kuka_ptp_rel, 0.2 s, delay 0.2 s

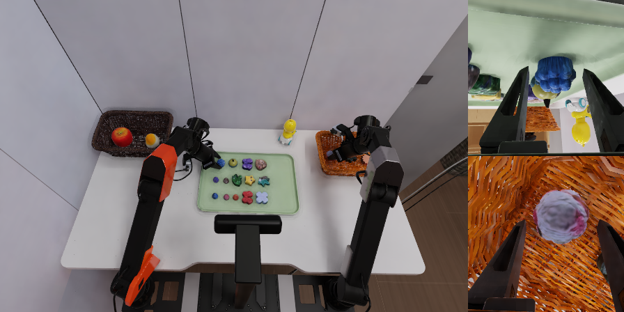R joints -12 134 -118 53 17 -40, 488 -381 48, 37 21 -91, 51 -86 0, 57. L joints -20 140 -121 49 -29 -125, 455 86 24, 12 -56 -82, 98 20 0, 45. Camera -111 29 900, 56 0 -83, 2 -100 2

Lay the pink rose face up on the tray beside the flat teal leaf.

R: PTP_REL {A1 0.16, A2 0.26, A3 1.15, A4 -1.49, A5 -0.07, A6 0.21}
R: GRIP(56.6)
L: GRIP(46.0)
